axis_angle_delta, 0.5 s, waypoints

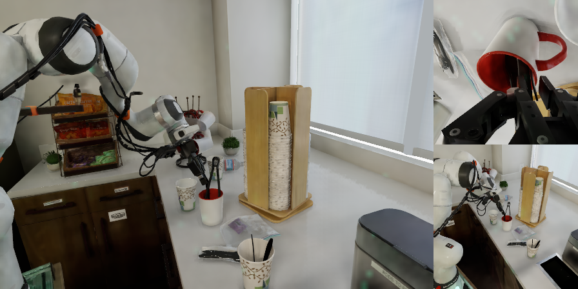R 589 176 141, 15 -48 -86, 65 70 -28, 21. Camera 154 -568 527, 54 80 -28, 82 -57 -6

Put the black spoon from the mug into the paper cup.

position: 0.1 0.1 -0.6; rotation: 0.90 -0.33 0.28 1.9; gripper: 2.2
